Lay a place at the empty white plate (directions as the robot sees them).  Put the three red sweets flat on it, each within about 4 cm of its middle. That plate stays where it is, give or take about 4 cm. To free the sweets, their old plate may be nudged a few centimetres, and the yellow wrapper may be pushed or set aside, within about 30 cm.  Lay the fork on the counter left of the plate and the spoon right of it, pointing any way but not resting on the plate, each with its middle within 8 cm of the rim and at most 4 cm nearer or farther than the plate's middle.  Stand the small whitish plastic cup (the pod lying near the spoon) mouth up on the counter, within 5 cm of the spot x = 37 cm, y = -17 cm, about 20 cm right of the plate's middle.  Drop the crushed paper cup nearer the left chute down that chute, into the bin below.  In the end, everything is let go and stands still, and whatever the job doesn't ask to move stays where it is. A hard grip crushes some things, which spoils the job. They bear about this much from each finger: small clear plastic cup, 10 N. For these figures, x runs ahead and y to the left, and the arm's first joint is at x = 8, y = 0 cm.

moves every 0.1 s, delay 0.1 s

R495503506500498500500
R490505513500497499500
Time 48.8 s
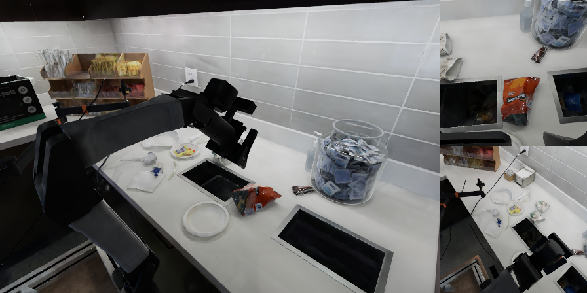C530 R507592377553569549568500426074

R475513529499492500492
R463521540499488500492
R452533548497485502490
R448543551494484503500
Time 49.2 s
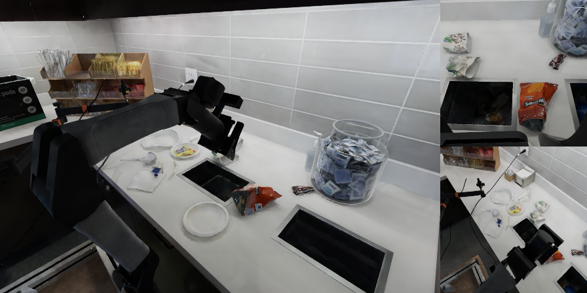C530 R498592387548567557577500436062

R448548553493484503489
R449551556492484503500
R449553554492484502489
R448552554492484502500
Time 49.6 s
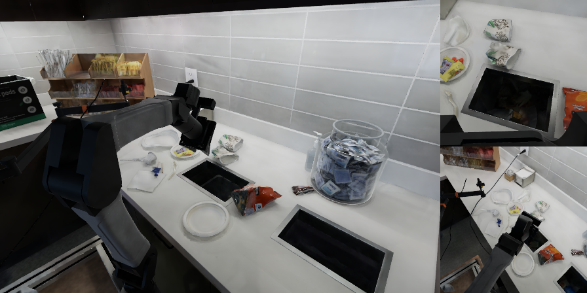C530 R479601405532570564590500456050

R448548554493484501489
R448544556494483501500
R448538559496483501489
R447535561497482501500
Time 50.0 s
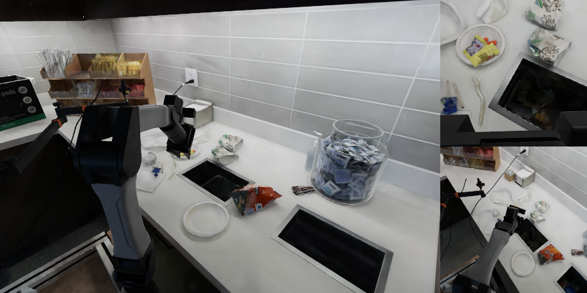C530 R461615420517576563597499476036

R453541552495484501493
R460549541492486500500
R476550521490491500500
R488547507490494500500
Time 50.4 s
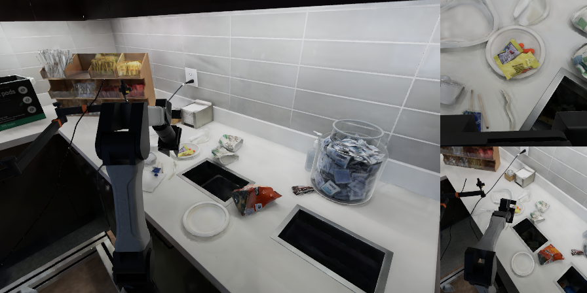C530 R448625437507578563600498491031

R496533499492497500500
R498522499495498500500
R498517499496498500500
R498516499496498500500
